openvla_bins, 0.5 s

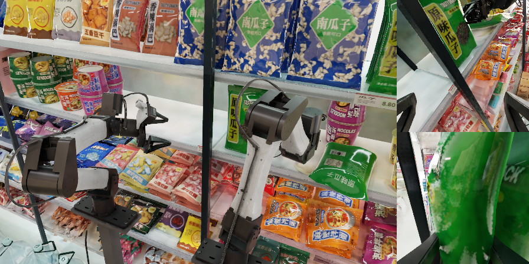R 214 -32 1061, -68 -35 65, 74 -33 59, 37. L -107 -4 1016, 94 8 32, 15 77 -63, 97. Camera 605, 0 -88 -47

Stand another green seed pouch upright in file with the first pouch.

128 128 129 128 129 130 0 128 128 128 128 128 128 255
